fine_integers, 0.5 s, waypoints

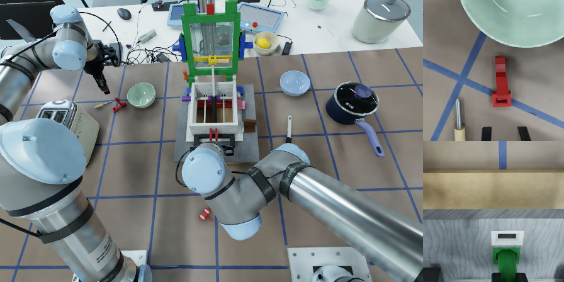R 434 -3 187, 51 -3 -86, 3 100 -1, 14. L 744 455 140, -7 15 -99, -88 -47 -1, 21. Camera 182 -28 795, 41 4 -91, -2 -100 -6
43366,-324,18741,393,26071,-316,1372,74363,45545,13952,-26099,15659,2141,2146

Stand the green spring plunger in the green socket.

43341,-334,18011,407,26084,-311,43,74367,45545,13951,-26121,15643,2153,2082
